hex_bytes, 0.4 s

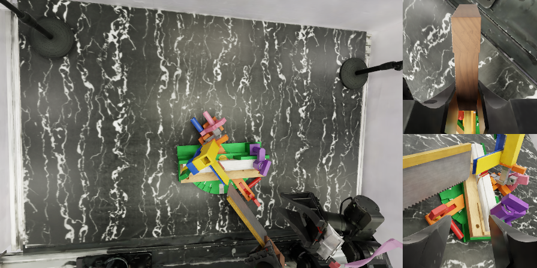R 335 579 -240, -97 16 20, 11 -44 89, 49. L 304 604 -376, 63 77 -15, -71 48 -51, 18. Camera 723, 18 98 -7, 98 -18 0

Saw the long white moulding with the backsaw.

8058038038008047F97808038028007F780B7F9FFF
